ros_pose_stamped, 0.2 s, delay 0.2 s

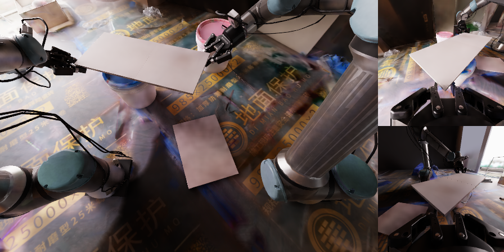R 443 -6 212, -42 79 -44, 88 47 0, 41. L 409 492 210, 34 -66 -67, -89 -47 0, 40. Camera -64 32 651, 43 3 -90, 2 -100 -2
right_pose: {position: {x: 0.4431, y: -0.0063, z: 0.2123}, orientation: {x: -0.439, y: -0.727, z: -0.271, w: 0.454}}
right_gripper: {position: 0.0408}
left_pose: {position: {x: 0.4086, y: 0.4919, z: 0.2103}, orientation: {x: 0.783, y: -0.473, z: 0.346, w: 0.210}}
left_gripper: {position: 0.0404}

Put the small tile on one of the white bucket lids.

right_pose: {position: {x: 0.4337, y: 0.0294, z: 0.2096}, orientation: {x: -0.451, y: -0.717, z: -0.283, w: 0.451}}
right_gripper: {position: 0.0400}
left_pose: {position: {x: 0.4178, y: 0.5244, z: 0.2087}, orientation: {x: 0.773, y: -0.486, z: 0.345, w: 0.219}}
left_gripper: {position: 0.0402}
